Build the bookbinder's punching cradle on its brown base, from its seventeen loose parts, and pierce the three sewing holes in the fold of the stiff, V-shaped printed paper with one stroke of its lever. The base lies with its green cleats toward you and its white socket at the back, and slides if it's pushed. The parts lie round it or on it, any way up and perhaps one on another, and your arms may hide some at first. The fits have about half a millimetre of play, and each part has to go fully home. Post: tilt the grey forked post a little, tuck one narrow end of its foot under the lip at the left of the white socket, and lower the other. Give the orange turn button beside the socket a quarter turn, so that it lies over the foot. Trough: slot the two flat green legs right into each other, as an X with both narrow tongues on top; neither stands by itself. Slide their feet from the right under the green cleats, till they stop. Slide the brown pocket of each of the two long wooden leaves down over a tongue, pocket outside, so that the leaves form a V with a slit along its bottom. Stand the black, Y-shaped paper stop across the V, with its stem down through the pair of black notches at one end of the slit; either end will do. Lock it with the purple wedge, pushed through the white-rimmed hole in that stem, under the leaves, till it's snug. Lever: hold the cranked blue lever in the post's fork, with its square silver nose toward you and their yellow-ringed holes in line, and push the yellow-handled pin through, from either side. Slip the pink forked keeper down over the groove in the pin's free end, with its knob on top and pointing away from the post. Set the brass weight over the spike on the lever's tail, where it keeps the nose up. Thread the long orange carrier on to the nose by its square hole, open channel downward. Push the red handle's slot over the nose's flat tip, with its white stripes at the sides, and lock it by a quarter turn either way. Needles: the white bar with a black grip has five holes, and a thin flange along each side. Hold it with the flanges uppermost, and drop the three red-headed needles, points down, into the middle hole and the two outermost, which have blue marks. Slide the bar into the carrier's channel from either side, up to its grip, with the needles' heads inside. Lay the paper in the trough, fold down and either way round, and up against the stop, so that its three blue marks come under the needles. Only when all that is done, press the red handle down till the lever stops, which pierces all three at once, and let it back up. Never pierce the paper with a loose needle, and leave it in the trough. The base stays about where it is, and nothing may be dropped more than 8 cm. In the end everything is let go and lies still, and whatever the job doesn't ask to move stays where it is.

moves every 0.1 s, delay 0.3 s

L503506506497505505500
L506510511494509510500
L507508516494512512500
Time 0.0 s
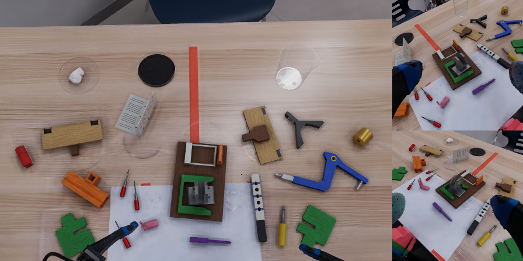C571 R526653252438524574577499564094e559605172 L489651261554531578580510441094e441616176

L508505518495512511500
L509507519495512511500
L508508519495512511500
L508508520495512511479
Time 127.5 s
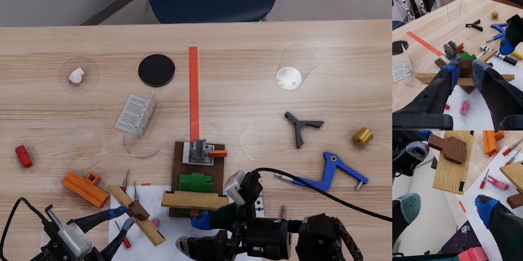C571 R496662266406533513533570563060e566632212 L476657273569530566569499427014e411609209

R539507503517497495500 L519496521488490504490
R538506504518497495500 L520496521488490504490
R538504507519499496500 L521497521487490504490
R538504507519499497500 L522496522488490504490
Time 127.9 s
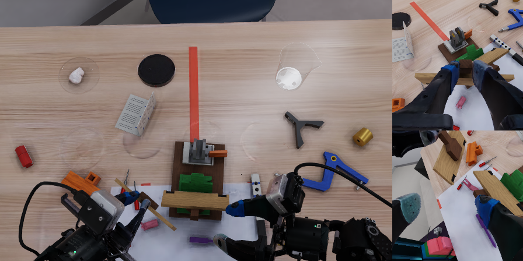C571 R509662268407530520534553578060e579623215 L481658280556549567579495439014e414614211

R538503507518499497500 L522497524489490504490
R539504508518499497500 L522499525489490504490
R539504509519500497500 L521502525488489505490e543523537
R540504510519501496500e502496507 L521502525488490505490e546518536
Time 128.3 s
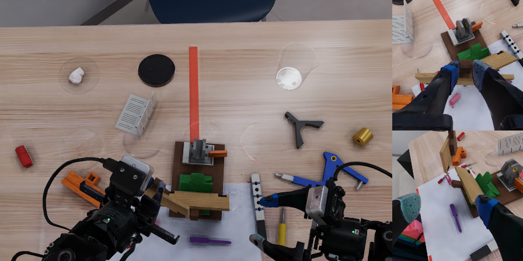C571 R522663270407526526533529590060e587613221 L486661286540568562588491453014e423626219

R539502510519501497500e501497510 L524503522487490504490
R540503509519500496500 L522504523487490505490
R525503507512500497500 L517500515493495503490
R509502504504501499500 L515501516493494503490e532500519
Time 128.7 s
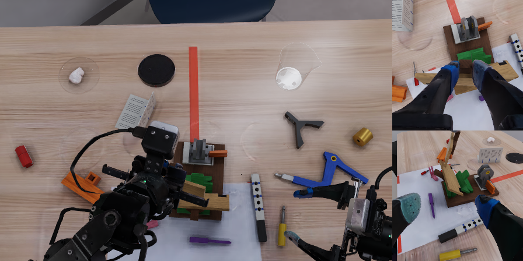C571 R536663273407520531532503595060e588611222 L491664294523583551595492470014e437633233

L514507516489492505490e537497520
L515505511491494502490
L514501512494495502490
L510504511493494503490
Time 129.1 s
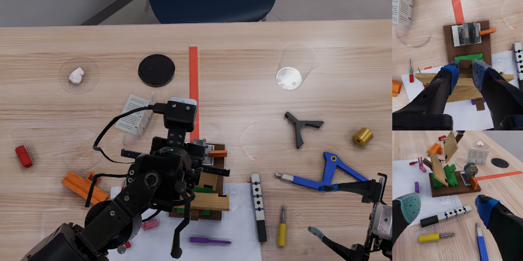C571 R545664275408519533532490594060e588612224 L496667300512591540598495481014e449633243

L509505510493494503490
Re502496505 L509503509495496503490
Re502496505 L506501506497498502490
L504502503
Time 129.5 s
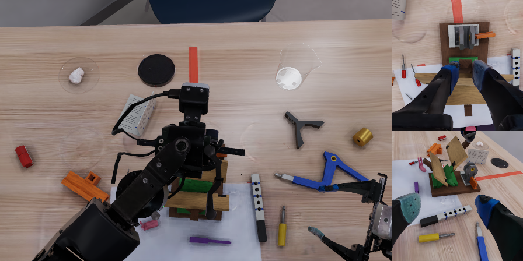C571 R545664275408519533532490594060e588612224 L500670304505595530599498490014e458631250

R503499502 L503504501499499500490
L502506500498498500490
L502507500
L501507499
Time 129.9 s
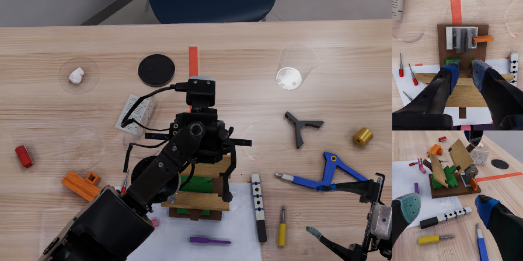C571 R544664275407518533532490594060e588611225 L501671306502596527600500493014e463629252

L501505498
L501502498
L501502499
L501501499
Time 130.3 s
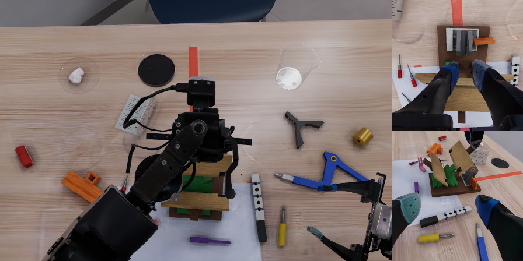C571 R545664275407518533532490594060e588611225 L501673307501596526600500494014e464629252

L501501499
hold
hold
hold
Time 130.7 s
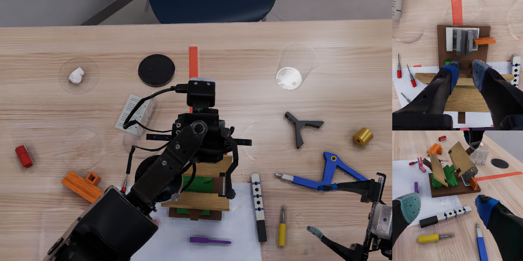C571 R545664275408518533532490594060e588611225 L502674306502597526600500494014e464629252

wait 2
L499502499
L499505499
L499507498
L499508497
L500506497
L500505497
L499505497
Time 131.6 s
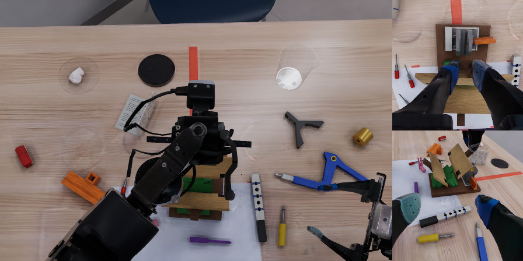C571 R545664275408518533532490594060e588611225 L501675306502596526600500495014e464630251

L499506496
L499506496
L499503497
hold
